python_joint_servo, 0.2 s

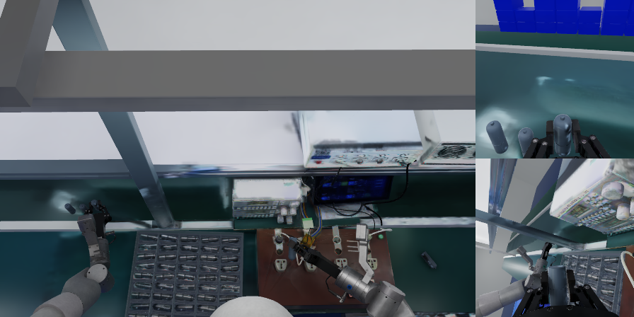R joints -39 46 14 -130 101 31 9, 338 -127 286, 60 78 -17, 28 -40 -87, 21. L joints -43 57 100 -69 -87 -47 28, 519 491 89, 95 27 -17, 28 -96 0, 21. Camera 47 39 1351, 46 -1 -89, 0 -100 1
right.servo_j([-0.688, 0.811, 0.237, -2.270, 1.767, 0.540, 0.158])
right.gripper.move(0.021)
left.servo_j([-0.748, 1.003, 1.750, -1.209, -1.521, -0.824, 0.485])
left.gripper.move(0.021)

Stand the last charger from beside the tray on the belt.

right.servo_j([-0.426, 0.763, -0.033, -2.223, 1.745, 0.475, 0.107])
right.gripper.move(0.008)
left.servo_j([-0.700, 0.935, 1.734, -1.103, -1.553, -0.850, 0.436])
left.gripper.move(0.008)
